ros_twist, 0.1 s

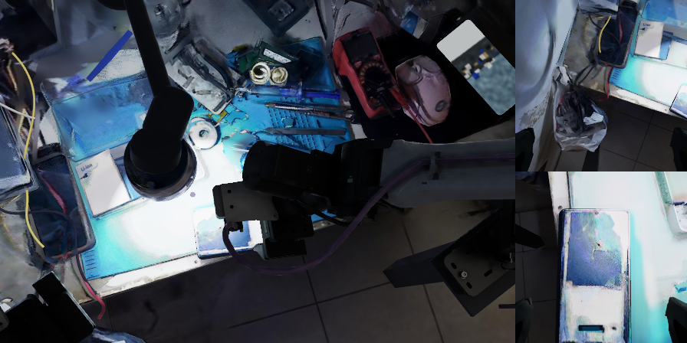R 247 -19 76, 23 45 -86, 90 -44 1, 90. L 269 259 301, 46 2 -89, 0 -100 -2, 90. Camera 141 52 875, 19 -14 -97, -58 -82 0

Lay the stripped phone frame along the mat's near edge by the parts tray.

right_twist: {linear: {x: 0.001, y: 0.004, z: -0.019}, angular: {x: 0.00, y: 0.00, z: 0.00}}
right_gripper: {position: 0.090}
left_twist: {linear: {x: 0.000, y: 0.000, z: 0.000}, angular: {x: 0.00, y: 0.00, z: 0.00}}
left_gripper: {position: 0.090}
